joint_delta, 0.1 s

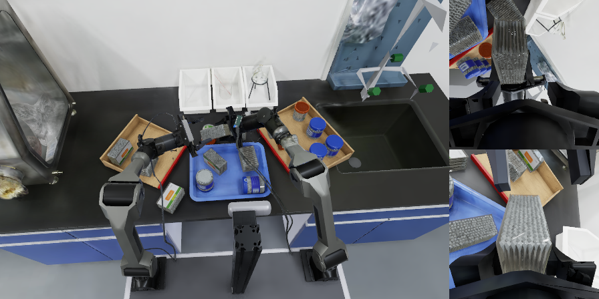R joints 20 131 -115 51 55 61, 488 26 166, 24 75 -62, 80 21 57, 46. L joints -3 109 -70 81 -56 -21, 453 90 223, 49 -85 -20, 76 30 58, 69. Camera -174 33 1032, 55 -2 -83, -5 -100 -1

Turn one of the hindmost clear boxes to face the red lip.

R500499505501499498483 L517514495521489485501
